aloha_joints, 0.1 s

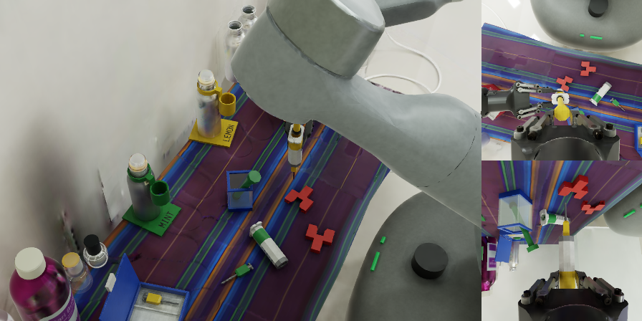R joints -13 41 -35 78 -131 -11 73, 400 -50 164, -24 92 -30, -97 -24 3, 25. L joints -66 -75 89 -97 -31 -8 68, 401 -39 304, 0 -7 -100, -23 97 -7, 24. Camera 141 676 1068, 29 -55 -78, -89 -46 0
[-1.154, -1.316, 1.547, -1.688, -0.545, -0.135, 1.190, 0.25, -0.231, 0.711, -0.611, 1.368, -2.289, -0.187, 1.280, 0.26]

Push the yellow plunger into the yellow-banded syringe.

[-1.147, -1.319, 1.553, -1.691, -0.538, -0.129, 1.182, 0.00, -0.231, 0.711, -0.611, 1.368, -2.289, -0.187, 1.280, 0.00]
